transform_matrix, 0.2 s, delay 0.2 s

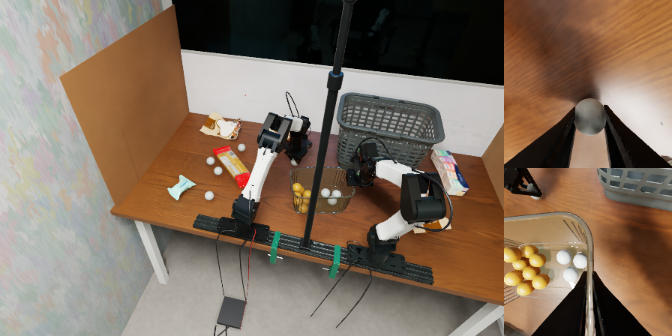R 282 -136 122, 47 25 -85, 27 -95 -13, 7. L 467 112 29, 16 -4 -99, -52 -85 -5, 34. Camera -691 41 1022, 71 18 -68, 25 -97 0
right matrix: 0.839 0.272 0.471 0.282 0.167 -0.953 0.252 -0.136 0.517 -0.133 -0.845 0.122; gripper: 0.007
left matrix: 0.837 -0.523 0.160 0.467 -0.523 -0.851 -0.045 0.112 0.160 -0.047 -0.986 0.029; gripper: 0.034

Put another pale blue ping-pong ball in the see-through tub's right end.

right matrix: 0.847 0.271 0.457 0.281 0.173 -0.954 0.245 -0.136 0.502 -0.129 -0.855 0.119; gripper: 0.000
left matrix: 0.796 -0.565 0.217 0.440 -0.530 -0.824 -0.200 0.078 0.292 0.044 -0.955 0.128; gripper: 0.027
